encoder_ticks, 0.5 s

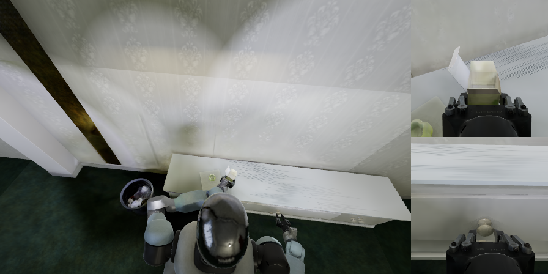R joints -92 69 57 86 20 -5 -24, 338 -506 221, 83 -2 -56, -2 -100 1, 35. L joints 21 -70 43 -99 -65 27 -51, 518 -120 370, 72 -37 -58, -47 -88 -2, 57. Camera -76 48 1556, 63 4 -77, 10 -99 3
997,2830,2693,3030,2273,1993,1770,35,2291,1249,2542,917,1309,2354,1472,57

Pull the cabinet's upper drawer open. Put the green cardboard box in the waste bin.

891,2863,2733,3053,2290,2065,1735,31,2193,1351,2601,856,1300,2404,1546,52
